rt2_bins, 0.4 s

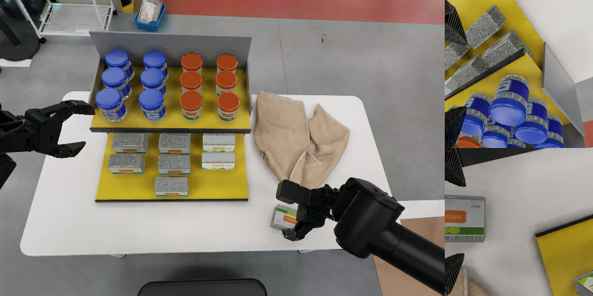R 318 -248 49, 8 25 -97, 95 -32 0, 89. L 514 293 237, 49 -43 -76, 66 -39 64, 83. Camera 149 -2 866, 44 -6 -89, -2 -100 6

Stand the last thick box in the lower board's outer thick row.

0 129 132 116 128 128 128 13 128 128 128 128 128 128 33
